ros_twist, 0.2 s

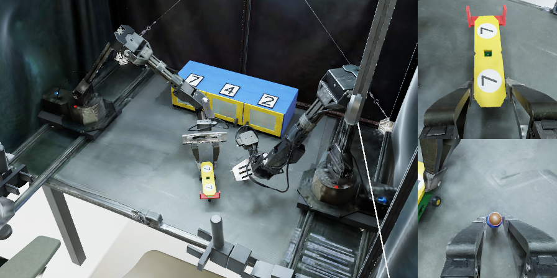R -32 -183 44, 47 52 -72, 76 -64 3, 18. L -74 -65 43, -72 -40 -57, -48 88 0, 40. Camera -963 -468 1076, 67 30 -68, 41 -91 0

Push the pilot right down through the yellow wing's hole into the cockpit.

right_twist: {linear: {x: -0.077, y: 0.082, z: 0.125}, angular: {x: 0.00, y: 0.02, z: -0.37}}
right_gripper: {position: 0.001}
left_twist: {linear: {x: 0.000, y: 0.000, z: 0.000}, angular: {x: 0.00, y: 0.00, z: 0.00}}
left_gripper: {position: 0.000}
